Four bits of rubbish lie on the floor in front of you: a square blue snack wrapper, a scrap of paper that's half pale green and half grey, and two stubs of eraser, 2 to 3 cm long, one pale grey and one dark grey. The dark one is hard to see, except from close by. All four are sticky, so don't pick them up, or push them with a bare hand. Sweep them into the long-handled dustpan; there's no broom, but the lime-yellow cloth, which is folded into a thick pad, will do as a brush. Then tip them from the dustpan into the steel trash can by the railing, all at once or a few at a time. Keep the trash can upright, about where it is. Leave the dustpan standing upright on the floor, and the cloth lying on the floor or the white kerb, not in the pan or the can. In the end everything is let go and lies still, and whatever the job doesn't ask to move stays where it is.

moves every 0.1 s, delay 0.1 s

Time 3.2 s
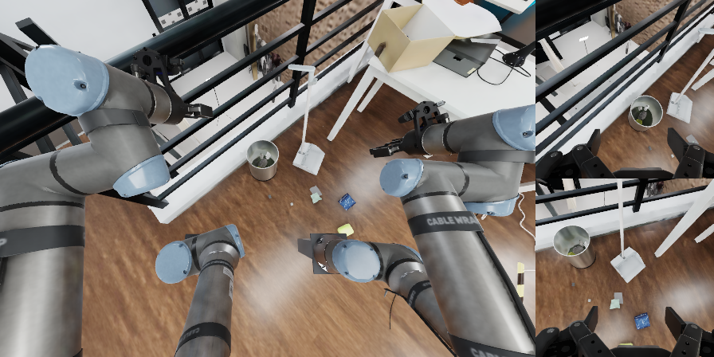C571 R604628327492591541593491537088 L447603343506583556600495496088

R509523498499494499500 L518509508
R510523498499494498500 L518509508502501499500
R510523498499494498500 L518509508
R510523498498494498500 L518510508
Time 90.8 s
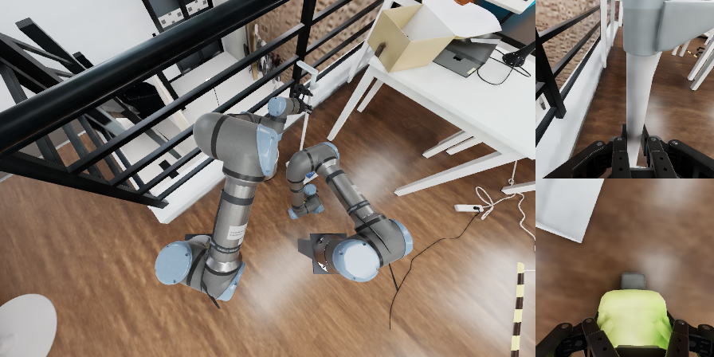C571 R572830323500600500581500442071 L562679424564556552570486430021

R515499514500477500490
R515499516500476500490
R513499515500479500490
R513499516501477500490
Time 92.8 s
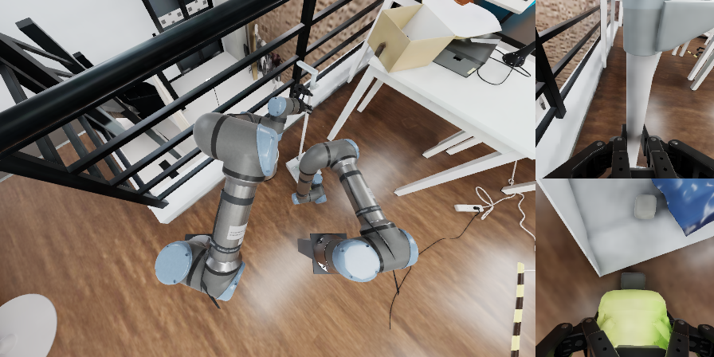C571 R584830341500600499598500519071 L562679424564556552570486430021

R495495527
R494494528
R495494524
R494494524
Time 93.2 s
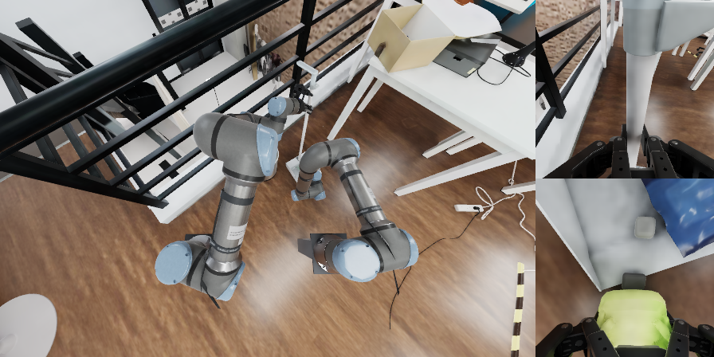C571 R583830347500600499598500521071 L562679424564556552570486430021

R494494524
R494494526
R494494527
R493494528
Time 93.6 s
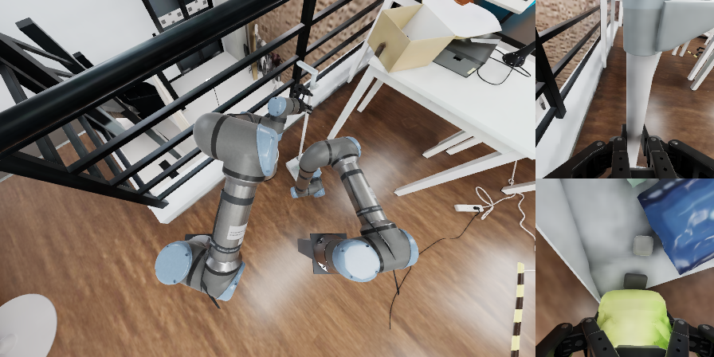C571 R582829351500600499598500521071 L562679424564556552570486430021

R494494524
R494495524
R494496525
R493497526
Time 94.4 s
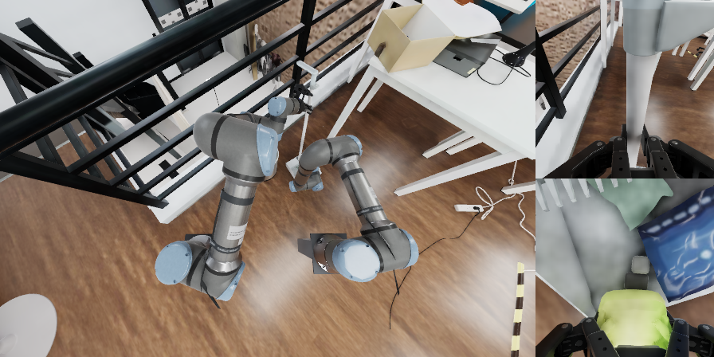C571 R580826361500600499598500521071 L562679424564556553570486430021

R507445463
R509448454
R510452448
R511454445
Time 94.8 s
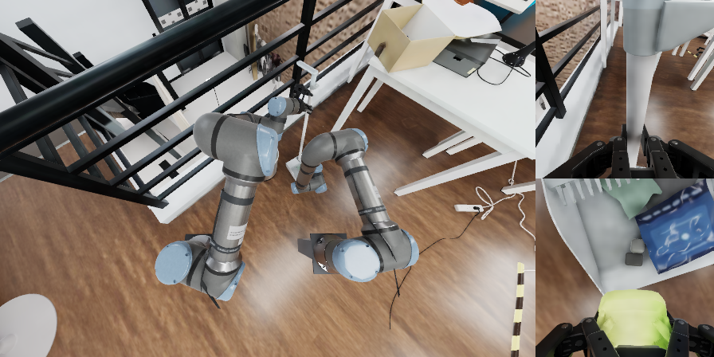C571 R582814353500600499598500521071 L562679424564556553570486430021

R511456444
R509466458
R506476472
R503486485
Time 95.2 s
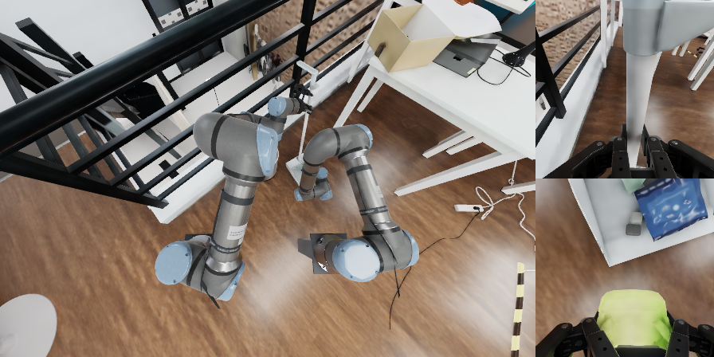C571 R584805340500600499598500521071 L562679424564556553570486430021

R501492494
R500495499
R499497501
R499499503
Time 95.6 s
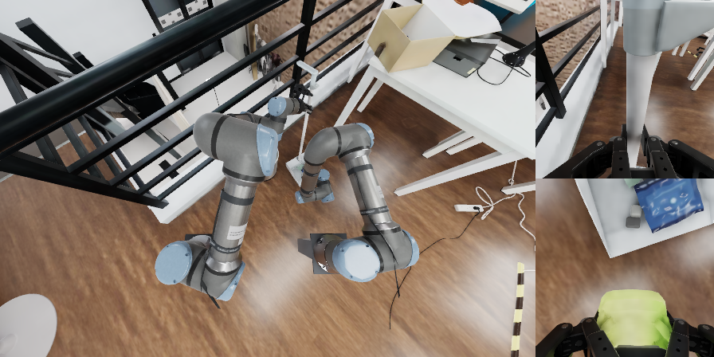C571 R585802336500600499598500521071 L562679424564556553570486430021

R499500503
R499501502
R499501502
R499501501
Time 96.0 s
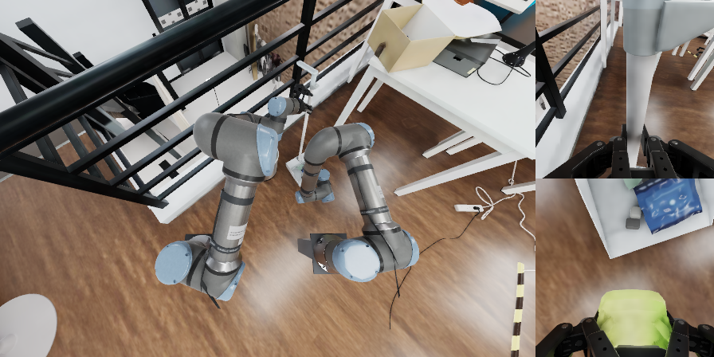C571 R585801337500600500598500521071 L562679424564556553570486430021

R500501500
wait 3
R501507498
R501513497
R501518497
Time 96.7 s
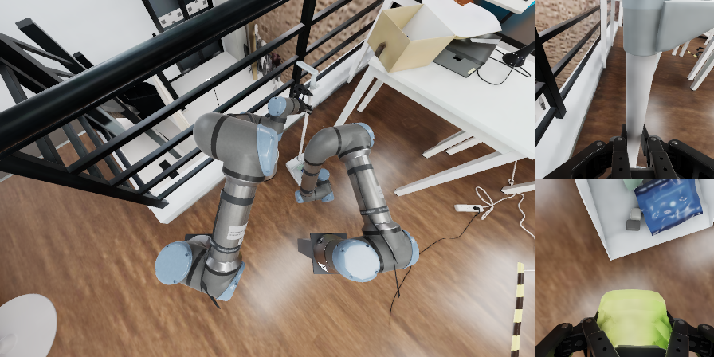C571 R585802337500600500598500521071 L562679424564556553570486430021

R501522496
R501524496
R501525496
R501520497
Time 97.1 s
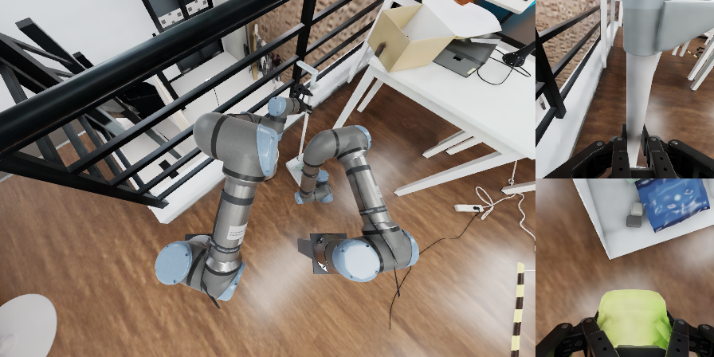C571 R585807337500600500598500521071 L562679424564556553570486430021

R501520497
R501520497
R501522497
R501523497
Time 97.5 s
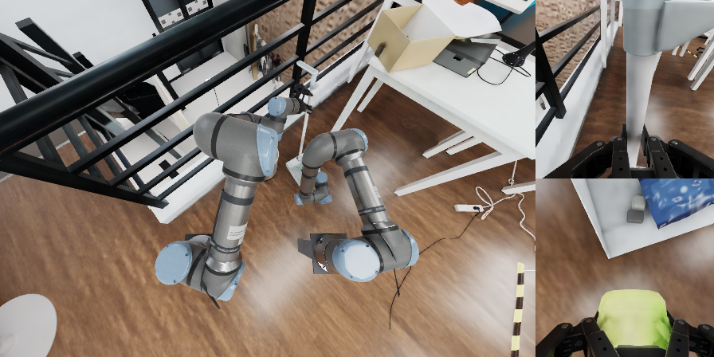C571 R585812336500600500598500521071 L562679424564556553570486430021

R501524496
R501525496
R501520497
R500520500
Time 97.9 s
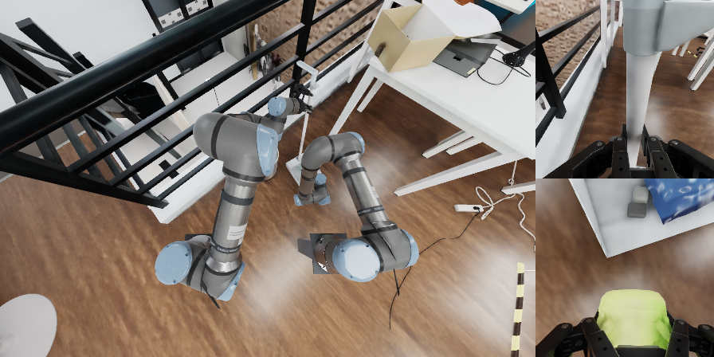C571 R585818335500600500598500521071 L562679424564556552570486430021

R500520502
R499521504
R499523505
R499523506
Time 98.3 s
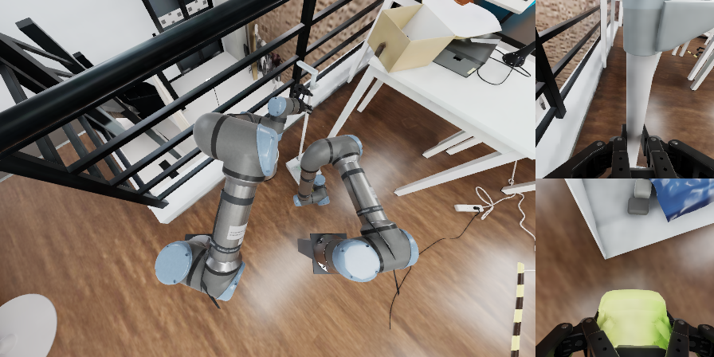C571 R585822336500600500598500521071 L562679424564556552570486430021

R499524507
R499523507
R499518505500500500517 L500500500500500500540
R500512503500500500517 L500500500500500500540
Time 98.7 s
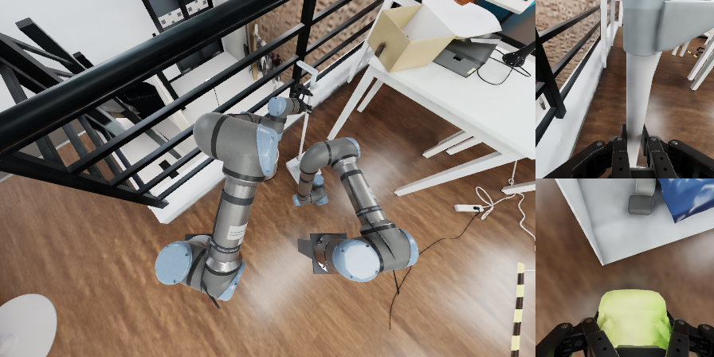C571 R585827338500600500598500521071 L562679424564556552570486430021

R500507501500500500517 L500500500500500500540
R500504500500500500517 L500500500500500500540
R500502499500500500516 L500500500500500500540
L500500500500500500540
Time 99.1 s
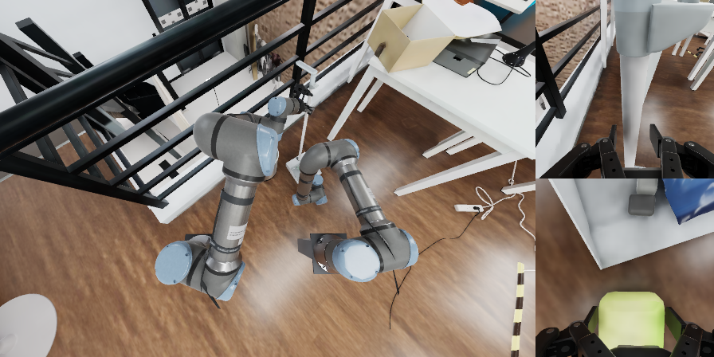C571 R585829339500600500598500521088 L562679424564556552570486430054

L500500500500500500527
L500500500500500500527
L500500500500500500516
hold
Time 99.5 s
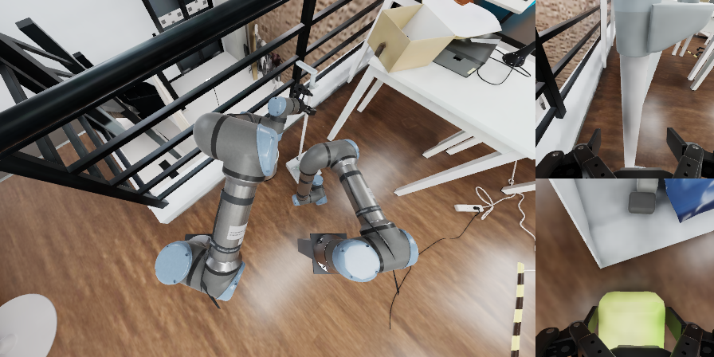C571 R585830338500600500598500521088 L562679424564556552570486430087

hold
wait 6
R500476501 L485485488
R500453501 L471470476
R500430502 L457455464
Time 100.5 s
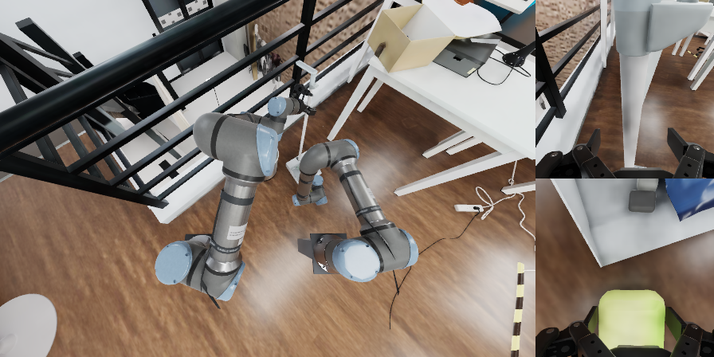C571 R585829338500600500598500521088 L561679423564556552570486430088

R500414502 L447445457
R500430502 L457456465
R500450501 L469469475
R500471501 L482482485
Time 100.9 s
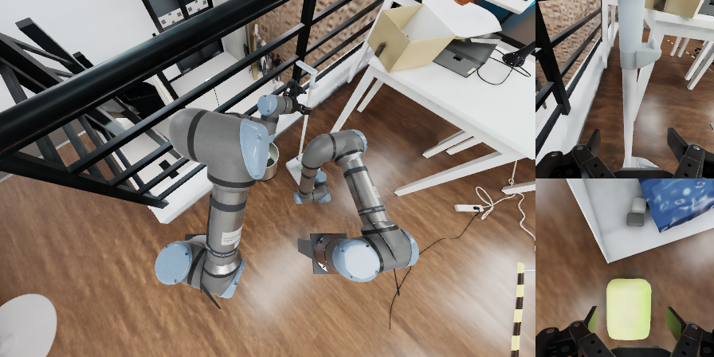C571 R585810338500600500598500521088 L549667414564556552570486430088

R500485501 L491490492
R500492502 L496495496
R500496502 L498497499
R500498502
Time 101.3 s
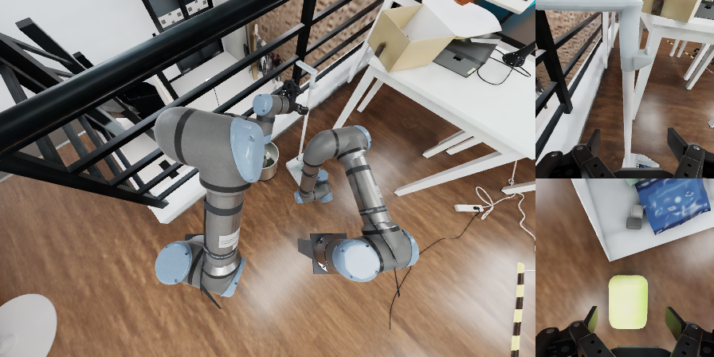C571 R585806338500600500598500521088 L547664412564556552570486430088

hold
L502501501
L502501501
L502501501
L502502501
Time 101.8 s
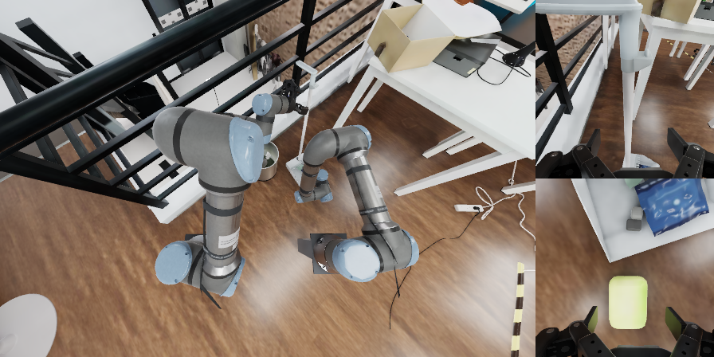C571 R585806338500600500598500521088 L547664412564556553570486430088

L501503500
L500502500
hold
R500501498
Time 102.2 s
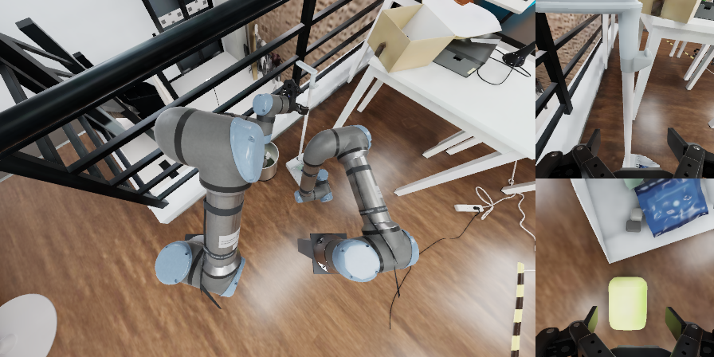C571 R585806339500600500598500521088 L547664412564556553570486430088

R500501498
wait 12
L499499501
L494494502500500501500
L486487504500499503500
L476477507500499505500
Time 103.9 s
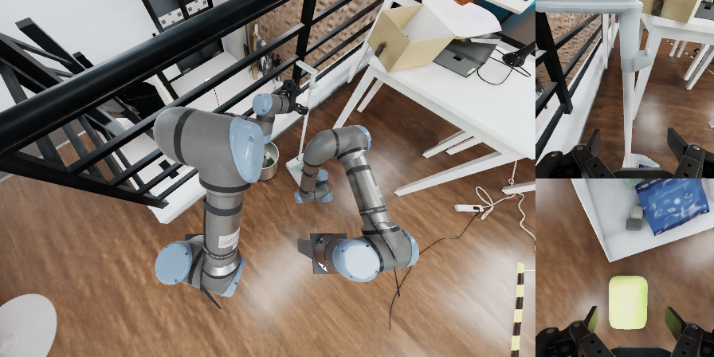C571 R585806338500600500598500521088 L546663412564556552570486430088

L465468508500498508500
L453459508500498511500
L442450506500498513500
L432442502500498515500
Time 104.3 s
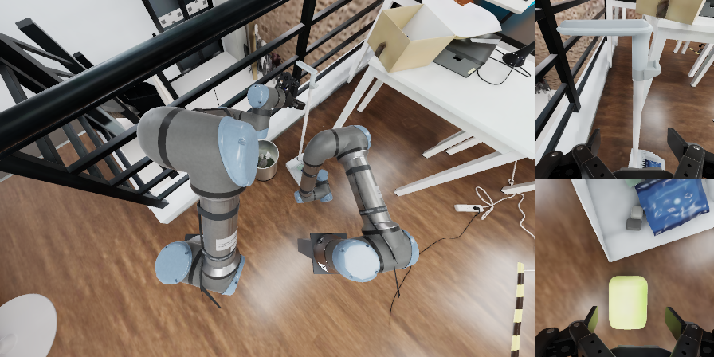C571 R585806338500600500598500521088 L539657414560560553571490431088

L422435496500498517500
L414430487499499518500
L406427477498499520500
L401425465497500521500
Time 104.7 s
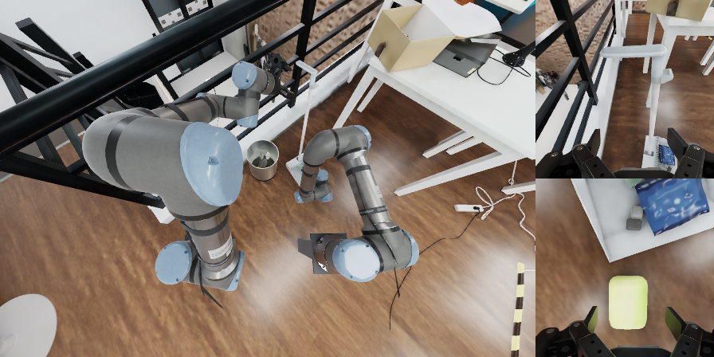C571 R585806338500600500598500521088 L519639413549568554573501432088

L423443469497500516500
L421443458496500517500
L419443445495501517500
L411440429493502519500
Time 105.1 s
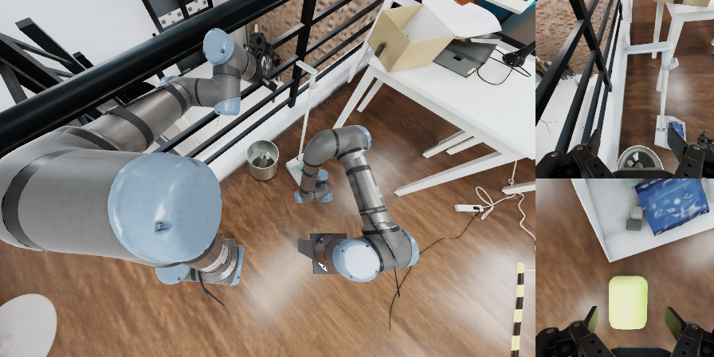C571 R585806338500600500598500521088 L501625406540575553572510432088

L429453439494502516500
L427453426493503516500
L428455413492504517500
L425455395490505518500
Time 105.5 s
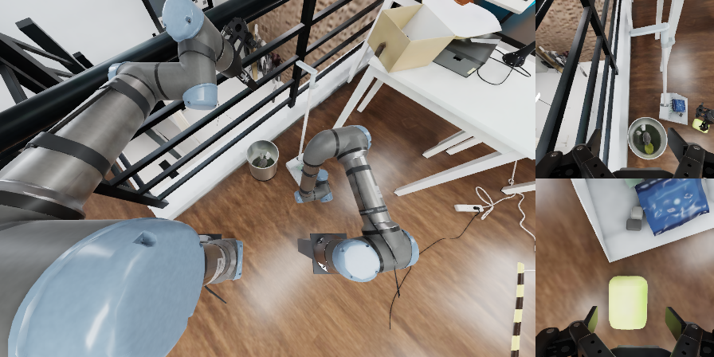C571 R585806338500600500598500521088 L482612391529583548569516430088

L441466413491504514500
L443469401490505515500
L447473390489506514500
L449475374487507515500
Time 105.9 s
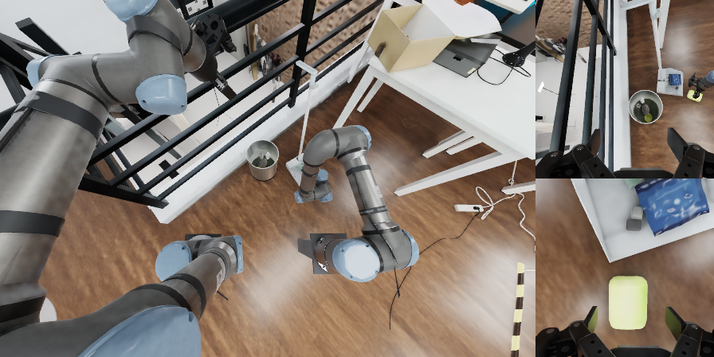C571 R585806338500600500598500521088 L464602366518590540563520425088

L461482397489506512500
L466486389488507511500
L472491383488507511500
L476495372486508510500
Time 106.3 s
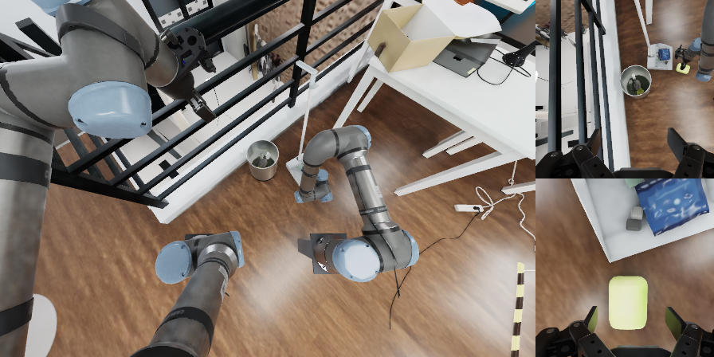C571 R585806338500600500598500521088 L455597342511594531558519421088

L483498397489507508500
L488502394488507507500
L493506394488508507500
L497510389487508506500
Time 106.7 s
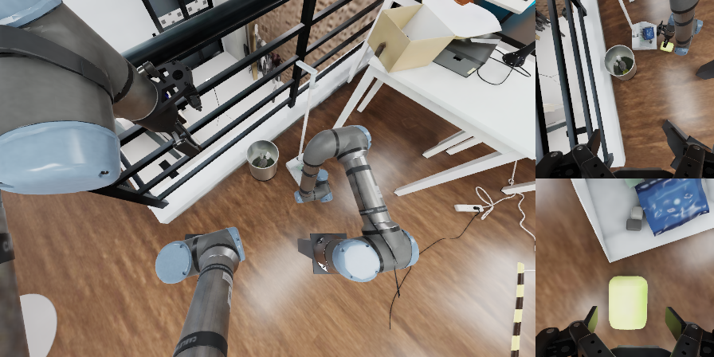C571 R585806338500600500598500521088 L450596312505598520551515415088

L501513387487509506500
L505515392487508505500
L508516401488508504500
L509516413489507503500
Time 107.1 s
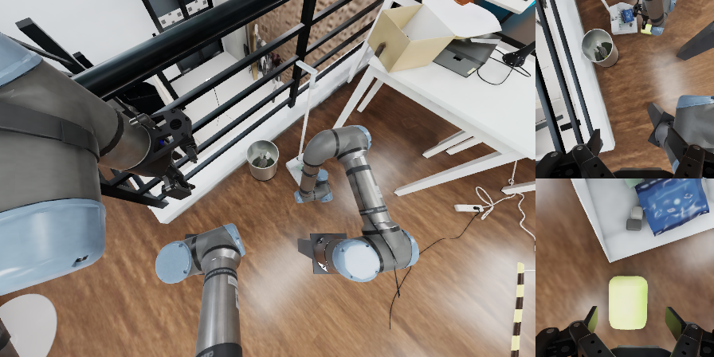C571 R585806338500600500598500521088 L450598288502599511545509411088

L510515427491506502500
L509513443492505501500
L507510459494504501500
L504507474496502500500
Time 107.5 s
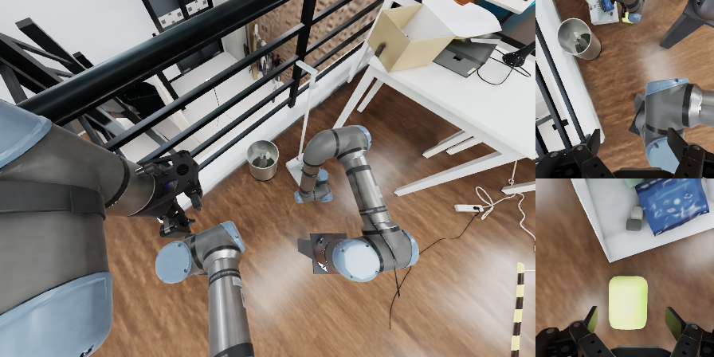C571 R585806338500600500598500521088 L452602268500600502539502408088

L502505485
L501503493
L500502497
hold
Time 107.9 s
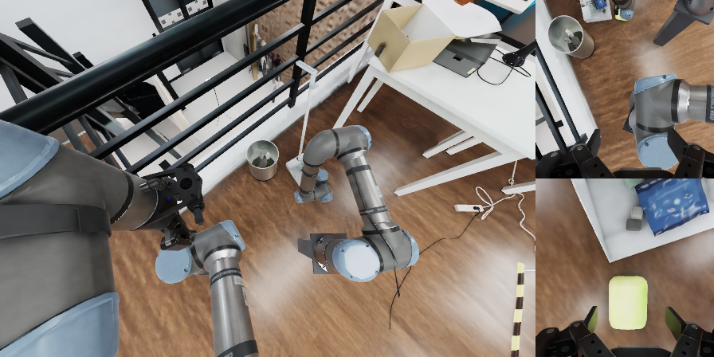C571 R585806338500600500598500521088 L453603265500600500539500408088

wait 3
R500499503501501499500
R501499512502503497500
R501497525505507493500
R500494542509511488500
R497489558513516484500
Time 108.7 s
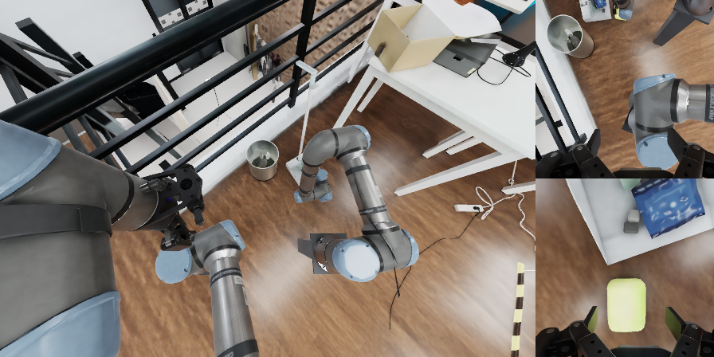C571 R585806341503600501598497518088 L453603265500600500539500408088

R493482574518520481500
R487473586524524480500
R479464595529526480500
R470455600534528481500
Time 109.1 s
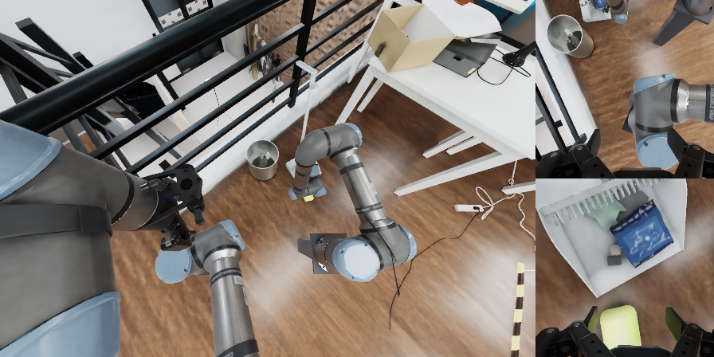C571 R584803356519597513598481502088 L453603265500600500539500408088

R461446600538528484500
R454439596541528487500
R448435589542526491500
R446435578540523494500
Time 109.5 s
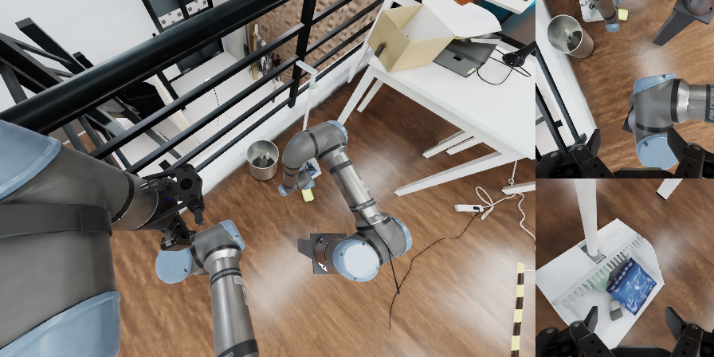C571 R575789383540584536590470468088 L453603265500600500539500408088

R447438565537519497500
R453446551531515499500
R463458536524511500500
R475472523516507501500
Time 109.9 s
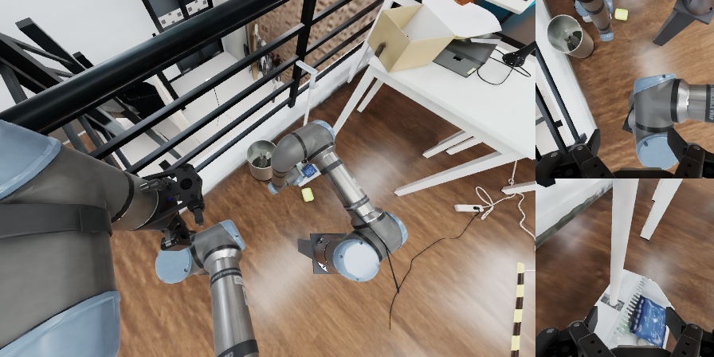C571 R563775398550570552583480447088 L453603265500600500539500408088

R485483513509504501500
R492491507505502501500
R496495504
R498498502
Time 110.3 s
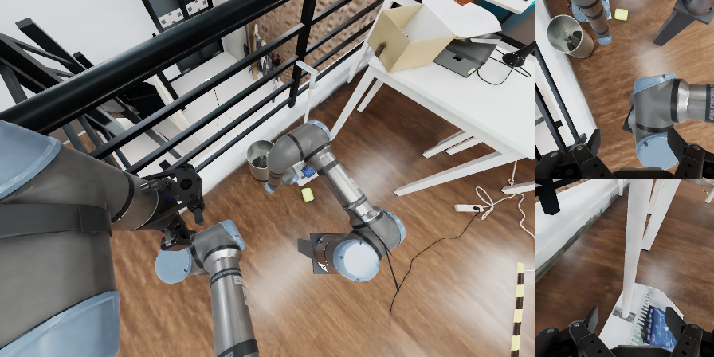C571 R560772401551566555581485443088 L453603265500600500539500408088

R498498501
R499499501
hold
hold
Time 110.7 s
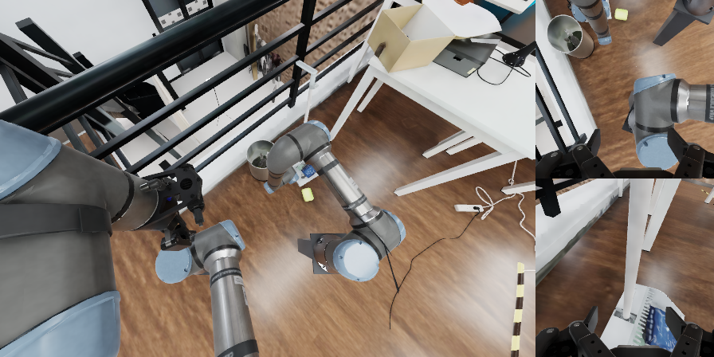C571 R560771401551566556581486443088 L453603265500600500539500408088

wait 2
R503504503500500499465
R506508506500500500465
R510512509500500500465
R513517510
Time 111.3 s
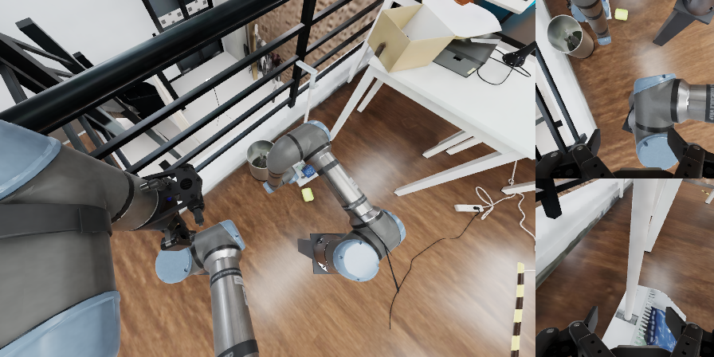C571 R560771403551565556581486443081 L453603265500600500539500408088

R514519511500500500473
R515519511500500500488
R515520511
R512516508
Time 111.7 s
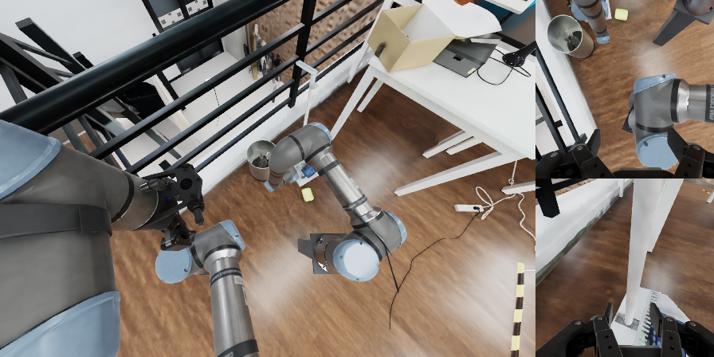C571 R562775405550565556581486443053 L453603265500600500539500408088

R512516508
R512516509
R513517510
R514518511
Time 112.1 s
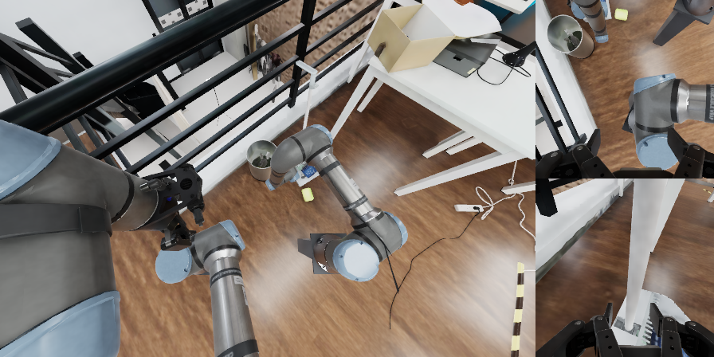C571 R565778408550565556581487443053 L453603265500600500539500408088

R515519511
R515519511
R515520511
R512516508
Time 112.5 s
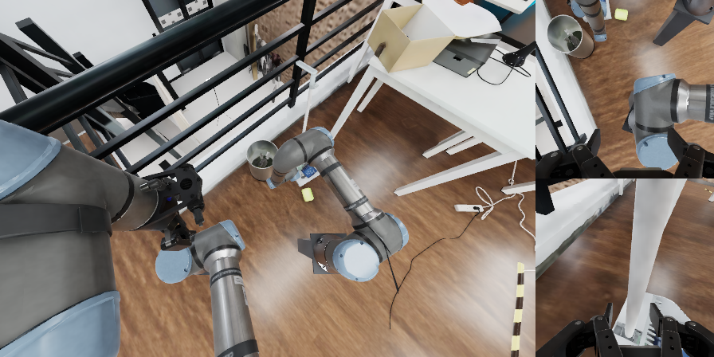C571 R568782412550565556581487443053 L453603265500600500539500408088

R509512505
R506508502
R504505500500500500460
R503504499500500500460
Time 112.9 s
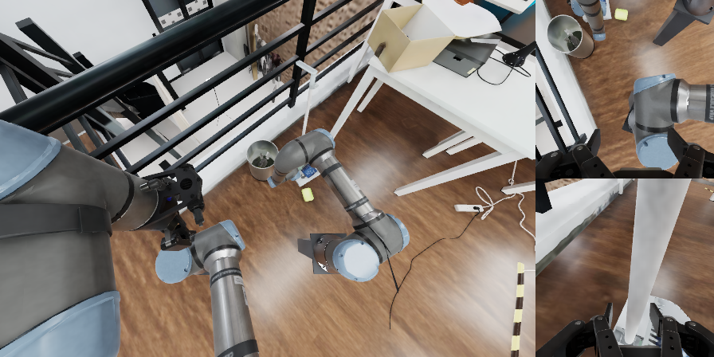C571 R570785413550565556581487443053 L453603265500600500539500408088

R501502498500500500460
R500501498
R500500499500500500460
R499499499500500500471
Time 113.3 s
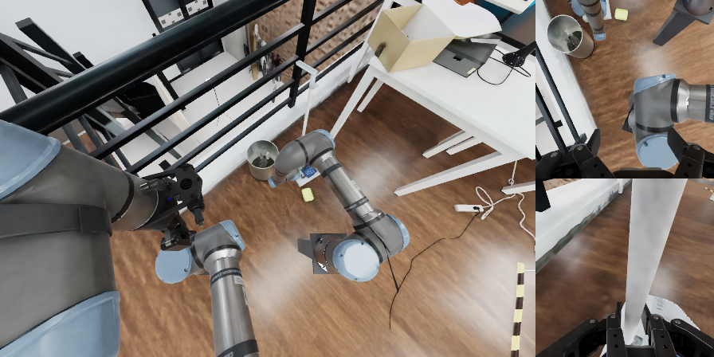C571 R570785413550565556581487443021 L453603265500600500539500408088

R499499499500500500480
R499499499500500500480
R499499500500500500480
hold
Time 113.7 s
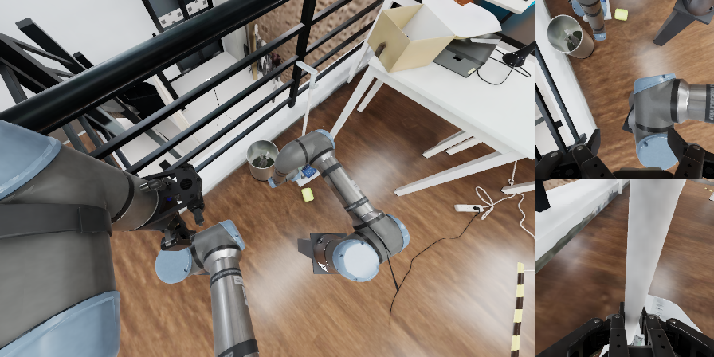C571 R571785413551565556581487443021 L453603265500600500539500408088

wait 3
R499475501
R499450501
R499426502
R498410503
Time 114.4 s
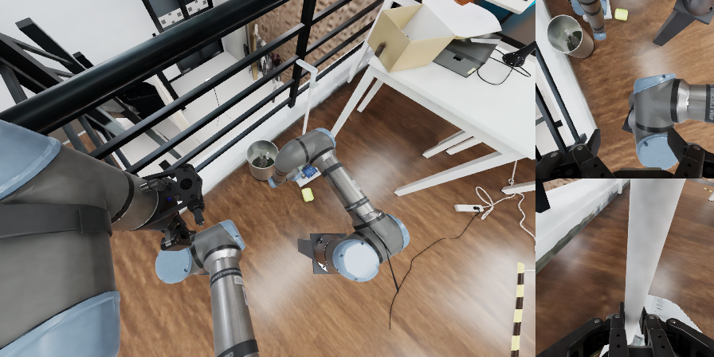C571 R571779412551566556581486443021 L453603265500600500539500408088

R498426502
R499423502
R499419502
R499411502
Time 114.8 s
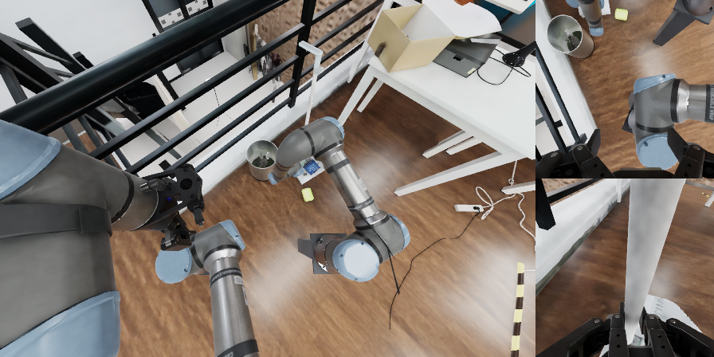C571 R571761412551566556581486443021 L453603265500600500539500408088

R499428502
R499424502
R499420502
R499411502
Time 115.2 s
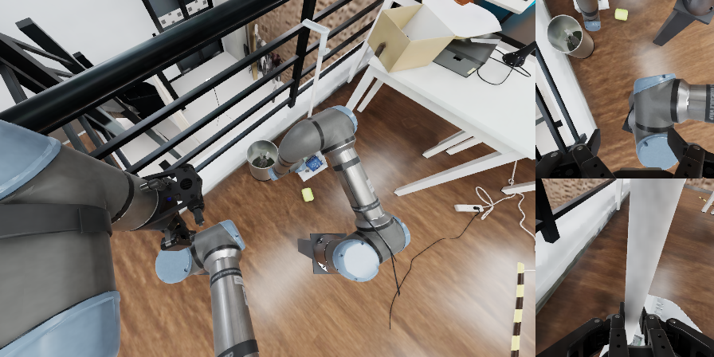C571 R570744412551566556581486443021 L453603265500600500539500408088

R499428502
R499424501
R500420501
R499411501
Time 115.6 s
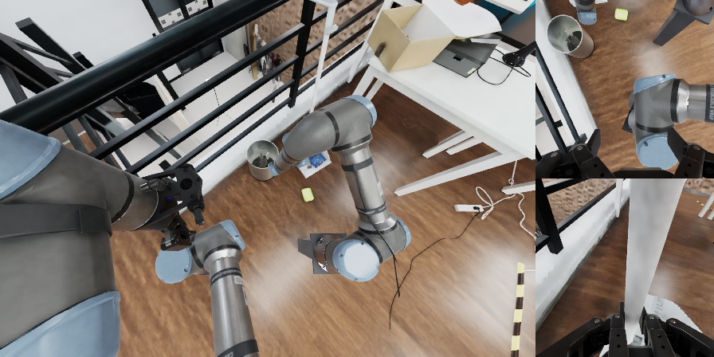C571 R570726413551566556581486443021 L453603265500600500539500408088

R499428501
R499423501
R500420501
R500411501
